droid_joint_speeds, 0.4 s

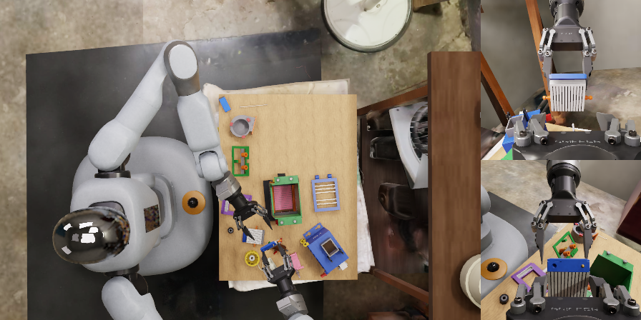R joints 51 35 -100 82 67 26 -75, 451 -158 279, -19 78 -59, 89 40 24, 54. L joints -33 -43 89 -127 -72 0 -19, 430 -110 258, 46 -83 -31, -88 -41 -23, 70. Camera 343 132 1992, 2 1 -100, 99 -12 2

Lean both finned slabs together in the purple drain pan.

[0.00, 0.00, 0.00, 0.00, 0.00, 0.00, 0.00, 0.88, 0.03, -0.01, -0.03, 0.01, 0.00, 0.01, 0.00, 0.31]
